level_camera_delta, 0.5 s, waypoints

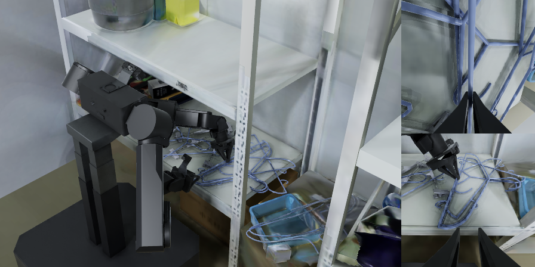R -22 1298 1485, 64 41 65, 72 0 -70, 23. L 115 1374 1684, 26 88 -39, 53 -47 -71, 6. Camera 1410, 0 59 81, 100 0 0

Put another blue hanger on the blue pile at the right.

R500500500500500500501 L499505494499500501494
